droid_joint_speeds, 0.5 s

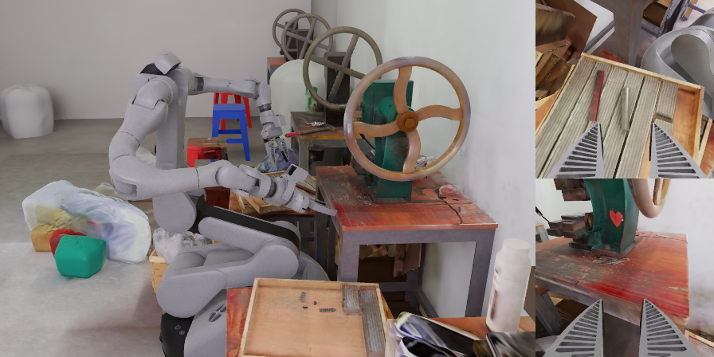R joints -102 -64 4 -123 60 -29 8, 565 -194 239, 73 51 -46, 56 -83 -3, 56. L joints 146 70 -57 -105 -24 36 -65, 357 491 174, 30 -30 -90, -70 -71 0, 71. Camera 527 -1768 915, -9 93 -34, 99 10 0

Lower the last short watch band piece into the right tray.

[0.65, 0.08, -0.53, 0.26, -0.18, -0.02, 0.31, 0.47, 0.00, 0.00, 0.00, 0.00, 0.00, 0.00, 0.00, 0.40]
